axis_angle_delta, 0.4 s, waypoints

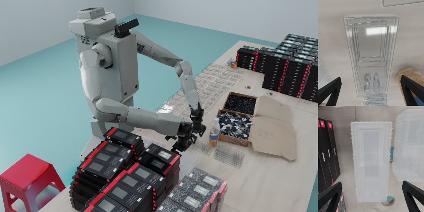R 664 -237 171, -12 0 -99, 5 100 0, 89. L 647 37 84, 10 -2 -99, 12 99 0, 89. Camera 1208 -1300 1326, -45 69 -56, 84 54 0

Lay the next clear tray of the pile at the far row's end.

right position: 0.0 0.0 0.0; gripper: 9.0
left position: 0.9 0.2 -2.2; rotation: 0.70 -0.50 0.51 0.7; gripper: 9.0
